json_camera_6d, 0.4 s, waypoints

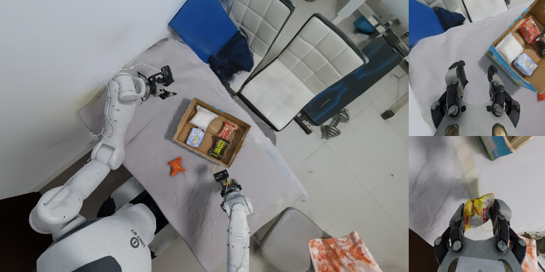R 129 263 1037, -4 -13 99, 92 -40 -1, 60. L -157 -234 970, 67 -16 72, 32 94 -9, 47. Camera 1146, -1 -8 -100
{"right": {"position": [0.129, 0.263, 1.037], "rotation": [-0.399, -0.907, -0.136, 0.916, -0.402, -0.011], "gripper": 0.060}, "left": {"position": [-0.157, -0.234, 0.970], "rotation": [0.667, -0.293, -0.685, 0.321, 0.943, -0.091], "gripper": 0.047}}

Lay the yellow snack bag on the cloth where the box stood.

{"right": {"position": [0.272, 0.284, 1.050], "rotation": [-0.306, -0.940, -0.150, 0.952, -0.301, -0.058], "gripper": 0.020}, "left": {"position": [-0.157, -0.234, 0.970], "rotation": [0.667, -0.293, -0.685, 0.322, 0.943, -0.091], "gripper": 0.048}}
